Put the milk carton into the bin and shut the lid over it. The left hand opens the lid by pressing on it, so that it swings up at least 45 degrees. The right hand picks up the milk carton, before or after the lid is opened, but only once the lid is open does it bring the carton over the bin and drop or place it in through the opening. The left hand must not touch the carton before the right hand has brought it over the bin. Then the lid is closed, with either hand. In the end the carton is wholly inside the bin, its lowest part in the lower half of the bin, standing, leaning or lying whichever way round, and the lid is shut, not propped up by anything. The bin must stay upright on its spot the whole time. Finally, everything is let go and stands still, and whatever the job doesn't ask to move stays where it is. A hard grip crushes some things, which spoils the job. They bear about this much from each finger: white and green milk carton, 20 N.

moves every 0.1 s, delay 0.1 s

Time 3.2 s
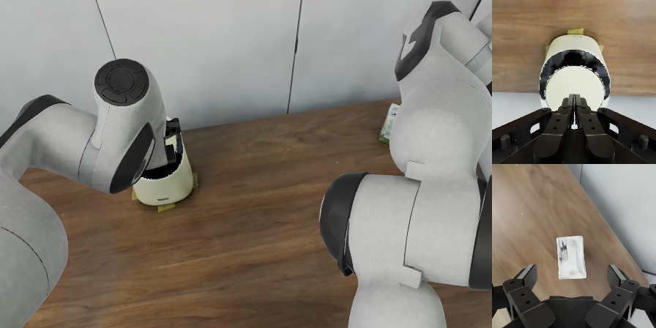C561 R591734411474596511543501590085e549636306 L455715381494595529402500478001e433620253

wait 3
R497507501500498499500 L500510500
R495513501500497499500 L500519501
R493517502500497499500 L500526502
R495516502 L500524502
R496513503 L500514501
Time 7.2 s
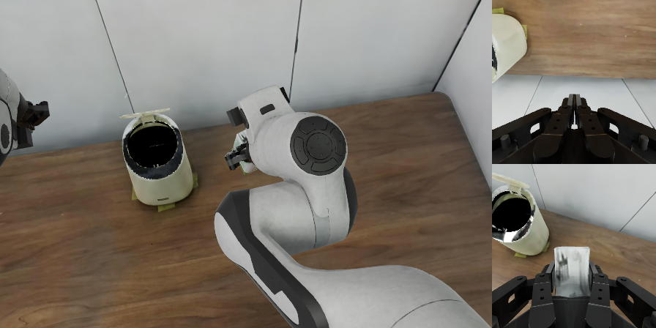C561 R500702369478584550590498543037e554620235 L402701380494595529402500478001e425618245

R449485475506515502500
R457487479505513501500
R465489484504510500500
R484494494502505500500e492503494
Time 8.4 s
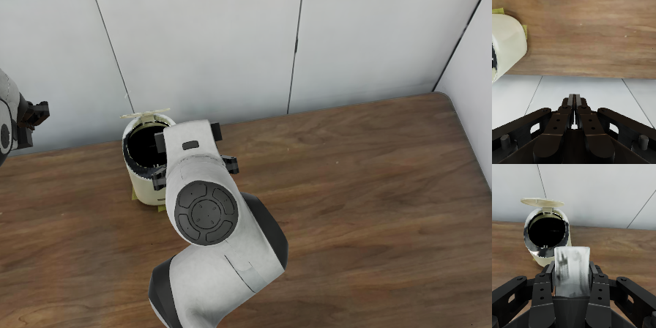C561 R478696357486579560597500523037e544624224 L402701380494595529402500478001e425618245

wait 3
R489500506501501500500
R478500513
R468502520502501500500
R469502523502502500500
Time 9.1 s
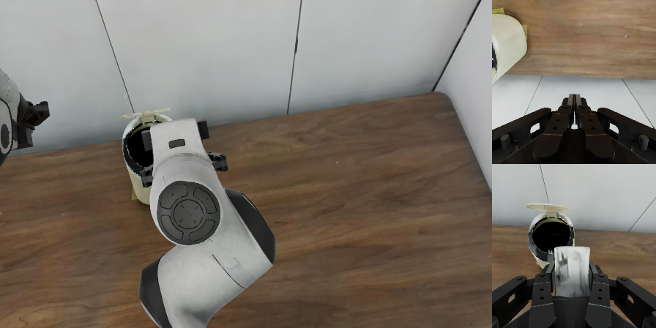C561 R472695360486578561598500522037e541623226 L402701380494595529402500478001e425618245

R477501517
R476503516501501500500
R475505519501501501500
R480506516
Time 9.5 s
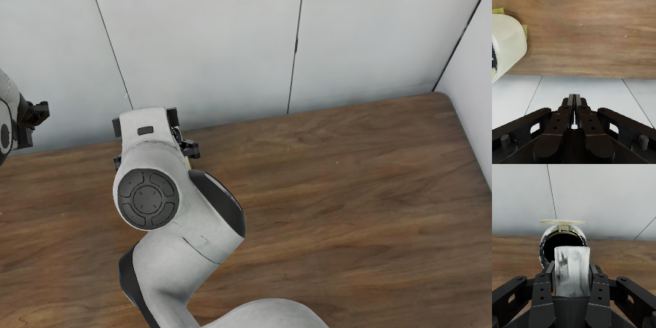C561 R462696367487576563598499520037e533621236 L402701380494595529402500478001e425618245

R489511516
R494516515
R493523517
R495523518
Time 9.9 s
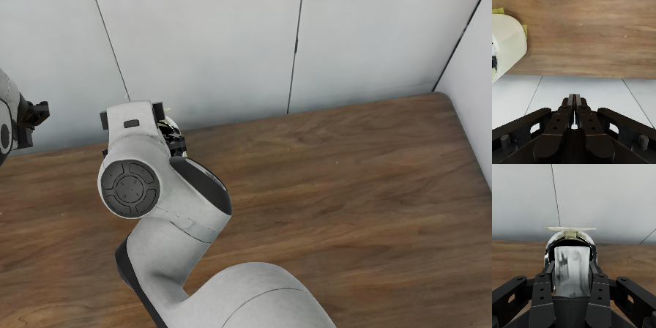C561 R457702373488576564598500519037e529621246 L402701380494595529402500478001e425618245

R497522515
R495524512
R496523513497500500500
R497522513494500499500e506501535
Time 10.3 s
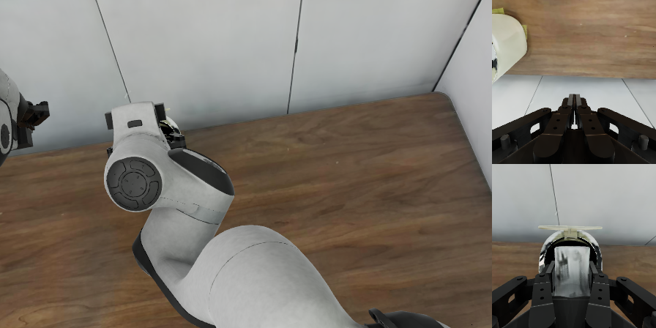C561 R456710378488576564598500519037e527621255 L402701380494595529402500478001e425618245

R497511510495500500500e506501524
R497513509495500499500
R496521508493500499500
R497527511490500498500
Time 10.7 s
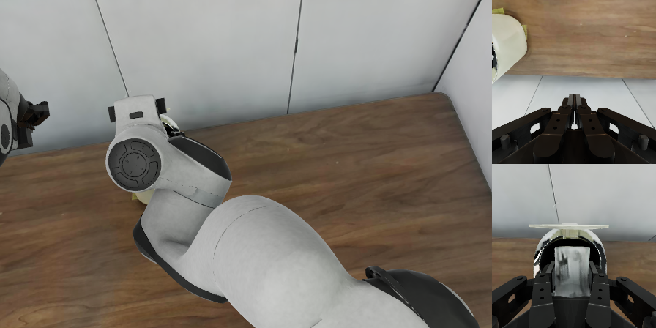C561 R455719382489581557598500519037e526622266 L402701380494595529402500478001e425618245

R497523512491499499500
R495522507491500499500
R496522506492500499500
R498512504495500500514
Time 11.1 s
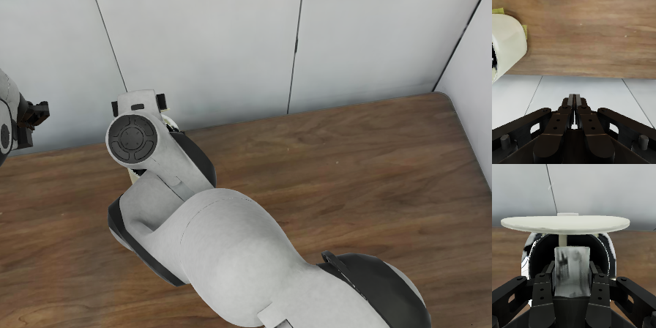C561 R454728386491587548598500519037e518626270 L402701380494595529402500478001e425618245

R498501502498499501514
R499496499500499501512
hold
hold
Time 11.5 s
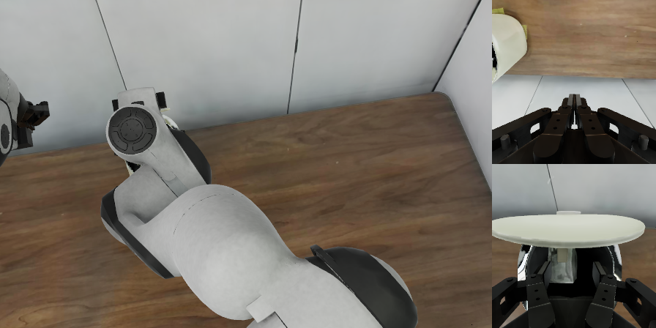C561 R454731387491589544598500519051e516628272 L402701380494595529402500478001e425618245

hold
hold
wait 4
R501492496
R501483491
